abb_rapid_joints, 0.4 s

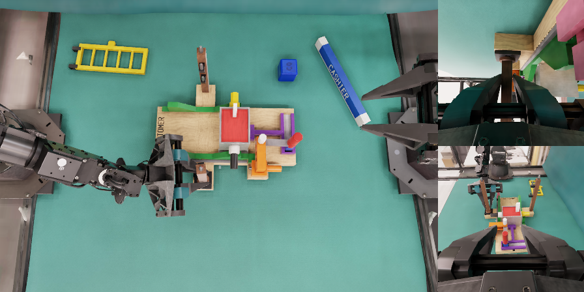R joints -6 -63 65 2 20 -2, 16 -215 248, 8 93 -37, 100 -8 1, 36. L joints -15 4 45 103 13 63, -63 48 66, 4 -72 -70, 100 6 -1, 16. Camera -130 10 673, 22 0 -98, 0 -100 0
T_ROB_R: MoveAbsJ [-5.7,-63.4,65.0,1.8,19.6,-2.0], vmax, fine, tool0;
T_ROB_R: g_MoveTo 35.6;
T_ROB_L: MoveAbsJ [-15.1,3.9,44.9,103.0,13.0,63.3], vmax, fine, tool0;
T_ROB_L: g_MoveTo 15.9;

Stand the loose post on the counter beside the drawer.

T_ROB_R: g_MoveTo 36.5;
T_ROB_L: MoveAbsJ [-12.8,4.4,44.1,114.4,7.8,58.6], vmax, fine, tool0;
T_ROB_L: g_MoveTo 0.0;
